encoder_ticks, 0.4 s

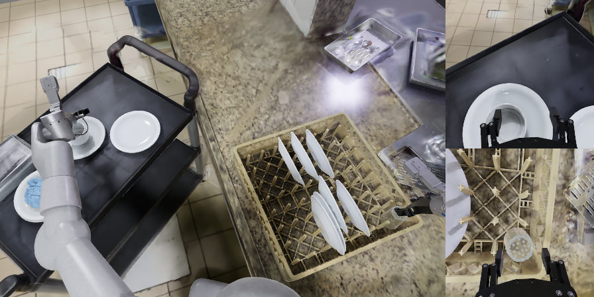R joints 122 71 -128 -81 45 49 52, 486 -453 168, 30 8 -95, 62 -77 13, 56. L joints -71 55 47 -34 -71 47 13, 582 725 189, 59 44 -68, 60 -80 1, 69. Camera 92 61 1041, 48 10 -87, 21 -98 0
3432,2854,593,1130,2562,2609,2639,56,1238,2674,2588,1666,1241,2582,2194,69

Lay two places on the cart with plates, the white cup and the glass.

3420,2855,594,1129,2571,2603,2625,66,1238,2674,2588,1666,1241,2582,2194,70
